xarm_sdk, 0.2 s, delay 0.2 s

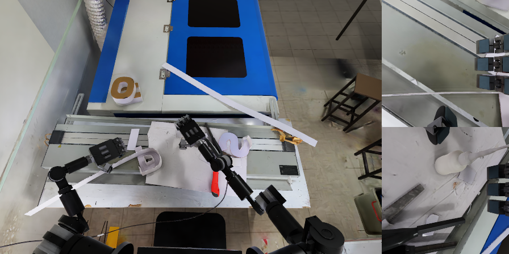R 593 57 69, 1 0 -100, -100 6 -1, 98, tips -111 -48 141, -147 -157 135, -122 -179 135, -97 -198 127. L 435 447 83, -2 38 -92, 97 -22 -11, 67, tips -112 57 137, -125 133 138, -100 152 138, -75 171 130. Camera 34 2 1273, 47 1 -88, 3 -100 1
right.set_servo_cartesian([593.4, 56.6, 69.3, -179.7, -0.2, -93.4])
right.set_gripper_position(727)
right.move_thumb(-111.1, -48.2, 141.1)
right.move_index(-146.7, -156.9, 135.3)
right.move_middle(-122.2, -178.7, 134.5)
right.move_ring(-96.6, -197.7, 127.1)
left.set_servo_cartesian([435.0, 447.3, 82.6, -173.4, -21.6, 74.9])
left.set_gripper_position(501)
left.move_thumb(-111.6, 56.7, 136.8)
left.move_index(-125.2, 133.4, 137.8)
left.move_middle(-99.6, 152.1, 137.9)
left.move_ring(-75.3, 170.7, 130.0)

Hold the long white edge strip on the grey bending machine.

right.set_servo_cartesian([592.7, 57.2, 79.6, -180.1, -0.2, -93.4])
right.set_gripper_position(812)
right.move_thumb(-111.1, -44.1, 142.8)
right.move_index(-155.7, -166.8, 131.8)
right.move_middle(-131.1, -189.3, 131.1)
right.move_ring(-104.9, -208.3, 123.7)
left.set_servo_cartesian([434.9, 446.9, 80.1, -170.8, -19.7, 78.0])
left.set_gripper_position(449)
left.move_thumb(-111.5, 58.6, 135.7)
left.move_index(-121.1, 128.4, 137.2)
left.move_middle(-95.6, 146.9, 137.2)
left.move_ring(-71.6, 165.6, 129.3)
